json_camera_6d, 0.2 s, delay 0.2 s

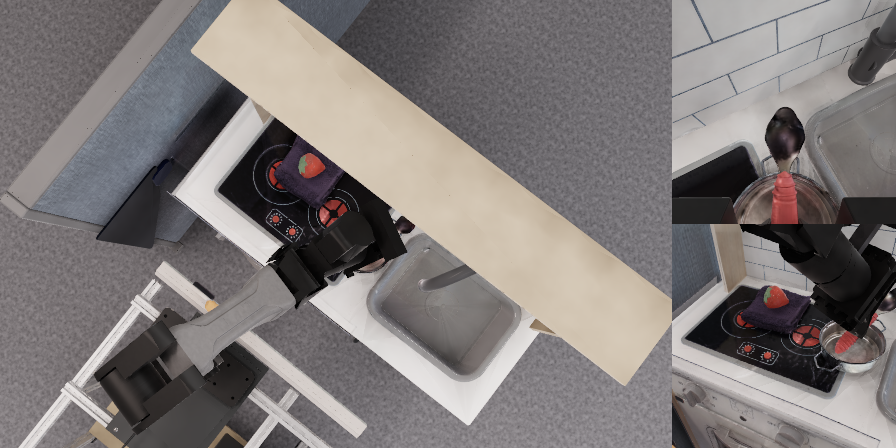R 53 31 1203, 62 -22 75, 42 91 -8, 18. Camera 1251, -1 -8 -100
{"arm": {"position": [0.053, 0.031, 1.203], "rotation": [0.661, -0.362, -0.657, 0.417, 0.906, -0.079], "gripper": 0.018}}

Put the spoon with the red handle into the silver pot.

{"arm": {"position": [0.052, 0.034, 1.216], "rotation": [0.663, -0.359, -0.658, 0.413, 0.907, -0.078], "gripper": 0.004}}
